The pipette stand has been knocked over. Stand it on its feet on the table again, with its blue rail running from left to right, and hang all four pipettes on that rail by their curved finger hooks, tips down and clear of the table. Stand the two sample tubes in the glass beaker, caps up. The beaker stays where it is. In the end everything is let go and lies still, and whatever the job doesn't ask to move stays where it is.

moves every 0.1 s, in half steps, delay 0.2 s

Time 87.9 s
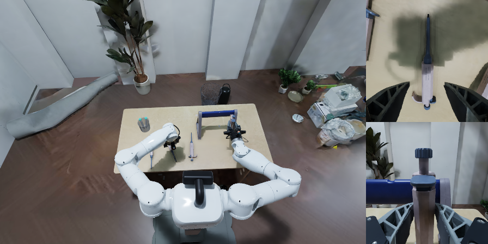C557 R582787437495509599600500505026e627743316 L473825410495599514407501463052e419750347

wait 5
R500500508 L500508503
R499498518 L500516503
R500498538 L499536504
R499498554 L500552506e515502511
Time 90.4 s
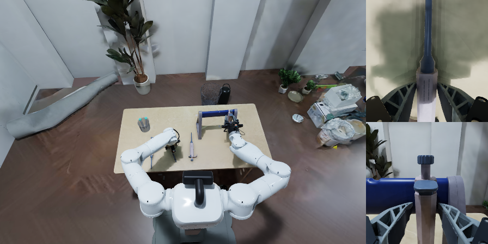C557 R581791452495509599600500506037e621748327 L471844413495599514407500463028e424754349

R503506456e517502467 L502432507
R498504452500500500500 L506432503501492499490
R494502442501498496500 L508428497500484500490
R475506444502492486500 L515436495499476501490e506460517
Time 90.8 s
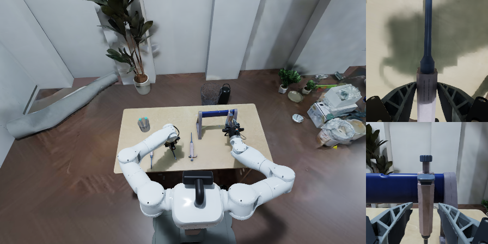C557 R581791443495508600600500505037e624748321 L471832412494599513408500462028e422749349

R460510452502490480500 L521450492499470501490e514460521
R447512460503490476500 L522456491497468503490
R443510461505488472500 L524460486494466503490
R439512463505486472500 L525462488494464503490
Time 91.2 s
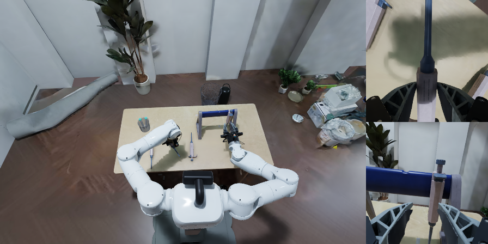C557 R576791433490506599599488510037e626746317 L474821410491599509417497444028e423743352

R439510463505486472500 L525464491496464502490e522460520
R439512463505486472505 L525464491496466502490e522452520
R438510464505486472505 L517464494497466506490
R438510464505486472500 L520468494497464503490
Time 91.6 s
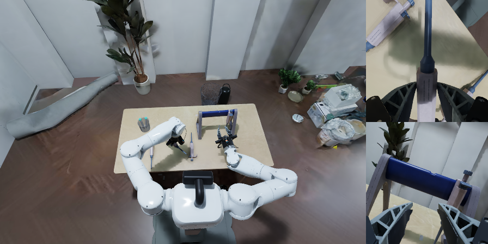C557 R564792426482504598592465518038e626747318 L479815406488599500435493424028e427739355

R438508464505486472500e494518500 L522472493496464502490
R441508464505486472500e494518500 L518474498496464504490
R441506464506488473500 L520476499496464504490
R438506464507488471500 L520480502496464504490
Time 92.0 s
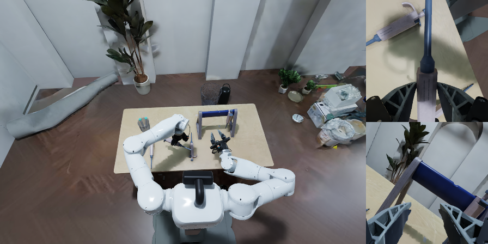C557 R551794419473505596580445525041e624749319 L483809404487599493458489410028e432732359

R436508463505486472500 L519482504496464504490
R439508463505486472505 L519486506496464504490
R439504466507486471505 L519488509496464504490
R438506464506486470500 L519492509496464504490
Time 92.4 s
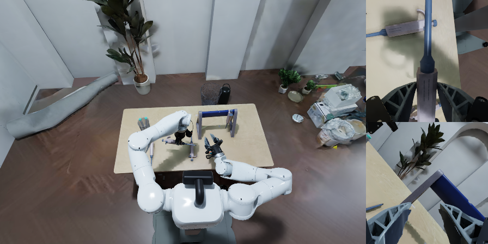C557 R539795412466507594563428528042e623752321 L487806403488598486484484403028e439726361

R438506464505486472500 L519494512496464504490
R438504464506484473500e485516516 L519498512496464502490
R438504464506484473500e482516516 L519500515496464502490
R441506464505488472500 L519502512494466503490
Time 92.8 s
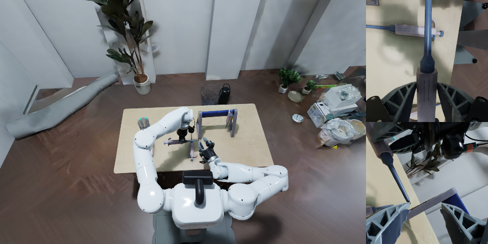C557 R526796405459511590542414530046e620754326 L491805405490597479511480403028e446724363

R438506464506486470500 L516504512496468504490
R438504464507484471500 L515502514497472503490
R439504466506486473500 L513500512497474503490
R439504466506486473500 L508498515499476507490
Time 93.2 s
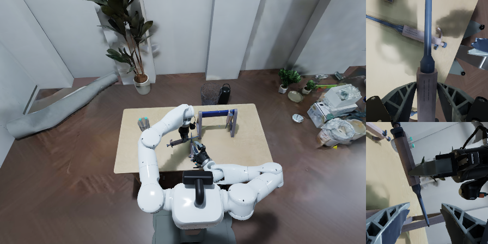C557 R514797398453517587519406529046e615756331 L496806407495596472535475409028e453723364

R445502468506488476500 L499498518500480508490
R462500479504492481500 L498498514502486504490
R467502489502492486500 L499498510500488503490
R470502497502494489500 L502498507500488503490
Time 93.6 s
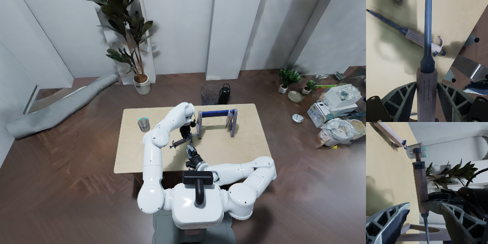C557 R503798391450523584499403526046e608756339 L499806408499595469549474417028e463718364

R474504498504494490500e479504516 L503498506500490503490
R479504499503496491500 L499498507500494503490
R489506506 L500498506
R492504512
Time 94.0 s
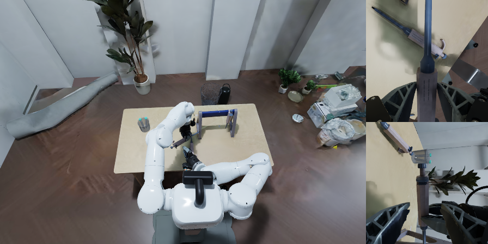C557 R497799390447525581490403524046e603756344 L499806409500595469555474421028e467717364

R493504513 Le518488495
R492504512 Le521486495
R492504512e494514497 L490496505
R496504507e497512494 L497498503
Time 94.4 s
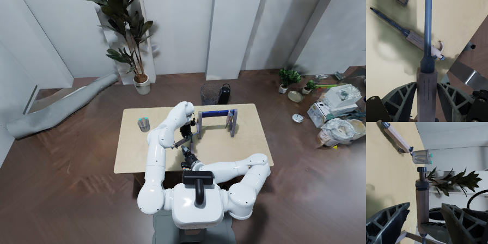C557 R495800392448526581489403524046e602758344 L500806409501595468556473422028e469717364

R500504503
Le514492497
Le514492497
L497498503
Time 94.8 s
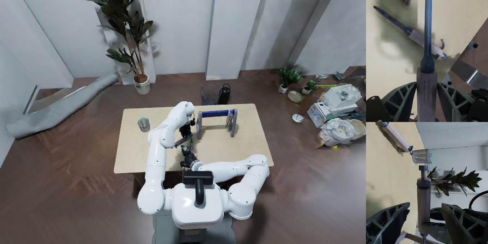C557 R494800393448526582489403524046e601759343 L499806409500595468556473422028e470716364

hold
hold
hold
hold
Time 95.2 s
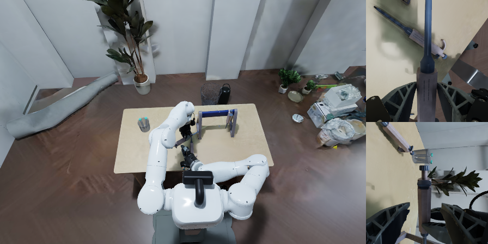C557 R494800393448526582489403524046e601759343 L499806410500595469556474422028e471715363

hold
hold
R496502507
R494506516
